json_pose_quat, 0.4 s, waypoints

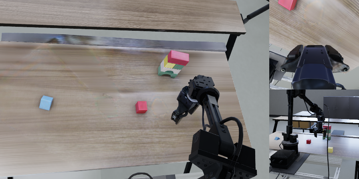R 232 -124 86, -19 -7 -98, 49 -87 -3, 51. Camera 5 250 798, 38 -29 -88, -13 -96 26
{"arm": {"position": [0.232, -0.124, 0.086], "rotation": [0.010, 0.962, 0.253, -0.100], "gripper": 0.051}}

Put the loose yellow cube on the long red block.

{"arm": {"position": [0.157, -0.212, 0.055], "rotation": [0.000, 0.982, 0.011, -0.188]}}
